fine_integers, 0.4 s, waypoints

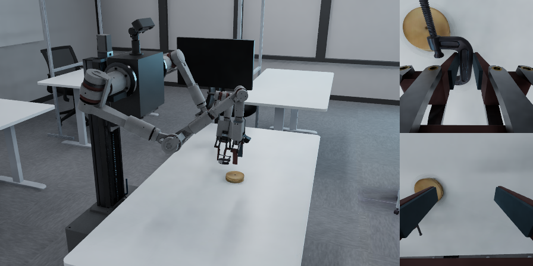R 565 -139 161, 1 -1 -100, 1 -100 1, 78. L 431 44 76, 0 -46 -89, -96 -25 13, 21. Camera 954 -1671 865, -33 88 -34, 94 35 0
56517,-13860,16086,31331,81,91,7820,43063,4391,7595,21842,-16364,3938,2113

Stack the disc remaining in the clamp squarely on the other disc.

56435,-13613,16088,31318,89,165,7803,47112,6357,6695,26699,-14340,333,0
